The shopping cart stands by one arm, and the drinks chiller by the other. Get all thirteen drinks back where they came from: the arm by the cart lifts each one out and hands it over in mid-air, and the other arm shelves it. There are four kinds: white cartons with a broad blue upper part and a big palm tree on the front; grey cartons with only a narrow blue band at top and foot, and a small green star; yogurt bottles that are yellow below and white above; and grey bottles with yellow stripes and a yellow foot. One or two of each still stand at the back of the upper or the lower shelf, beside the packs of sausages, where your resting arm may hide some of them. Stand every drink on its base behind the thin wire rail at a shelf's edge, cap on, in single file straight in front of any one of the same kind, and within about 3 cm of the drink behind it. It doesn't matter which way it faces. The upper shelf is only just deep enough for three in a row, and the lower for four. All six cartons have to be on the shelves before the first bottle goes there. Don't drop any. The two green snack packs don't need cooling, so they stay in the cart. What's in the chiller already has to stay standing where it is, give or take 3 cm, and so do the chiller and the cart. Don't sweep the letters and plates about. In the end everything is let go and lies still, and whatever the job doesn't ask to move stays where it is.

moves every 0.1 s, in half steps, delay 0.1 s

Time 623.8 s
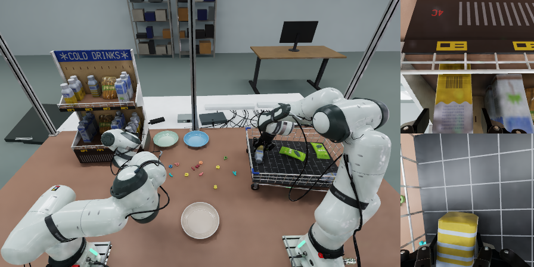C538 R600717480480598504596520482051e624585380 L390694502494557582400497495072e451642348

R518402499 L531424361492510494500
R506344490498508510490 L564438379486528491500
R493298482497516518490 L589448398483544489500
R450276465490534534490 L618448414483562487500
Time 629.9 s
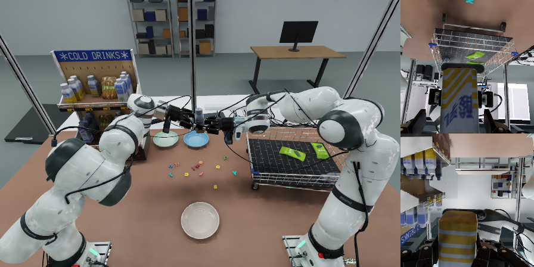C538 R502646459400500498502500400047e619582371 L507641457593537501498503600079e431600338

L515482519496498496460
L515482517498498494460
L513486515498498496460
L510494508498500498460
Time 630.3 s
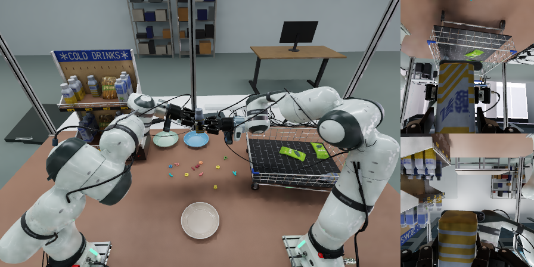C538 R502646458400500498502500400047e619582371 L507639459593536501497504600054e431600339

L506498504498500500460
L504498502498498500460
R496500498500498500533 L502498502498498500460
R496500498500498500533
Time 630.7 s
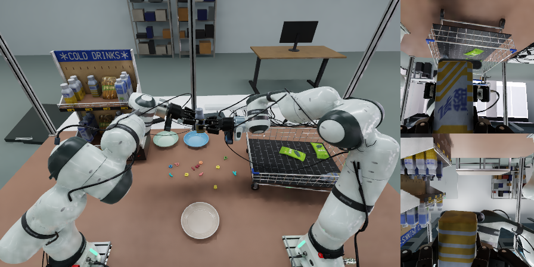C538 R502646459400500499501500400047e619582371 L508639459593536501497504600046e431601340

R496500496500498500533
R496500498500498500527
R516504499500500500513 L478494499
R536506502 L456492498
